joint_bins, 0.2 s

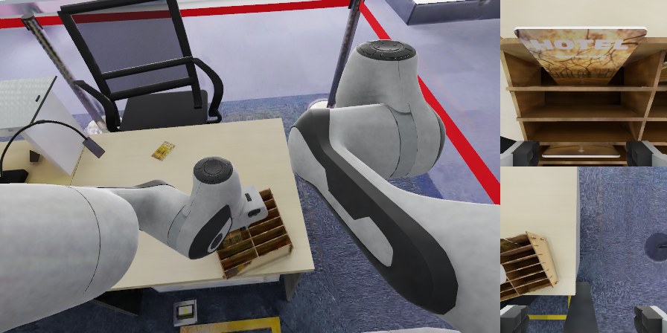R joints -1 -40 1 -153 -1 114 45, 336 -253 309, 1 -2 -100, 0 -100 2, 78. L joints -7 -6 -34 -155 -7 150 -6, 313 -7 121, 1 0 -100, 29 -96 1, 64. Camera 34 -61 777, 59 -2 -81, -9 -100 -4

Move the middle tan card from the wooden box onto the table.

128 128 128 128 128 128 128 255 129 128 127 128 128 128 128 217
